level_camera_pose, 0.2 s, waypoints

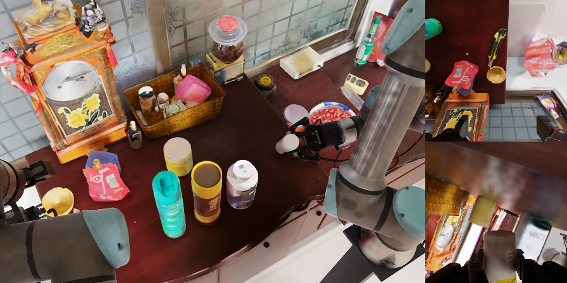R 214 1033 649, -96 0 -28, 26 39 -89, 42. L -365 691 344, -23 88 41, -88 0 -48, 87. Camera 1118, 0 84 54, 100 0 0
R554758412404500472526539411042 L409673336477588541412500452087

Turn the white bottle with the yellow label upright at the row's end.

R564763407400500496504506400002
